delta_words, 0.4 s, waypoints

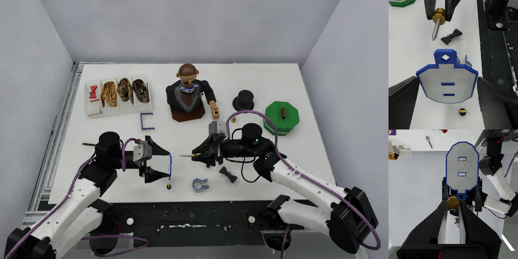R 22 751 339, -99 13 2, -2 1 -100, 17. L -71 785 321, 99 13 8, 8 0 -100, 73. Camera 962, 2 87 50, 100 -3 0

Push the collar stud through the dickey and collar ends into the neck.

R left 8 near 16 tipnear 1 ccw 4 tipleft 1 close 17 L left 2 down 2 near 4 tipnear 1 cw 1 tipright 3 close 40
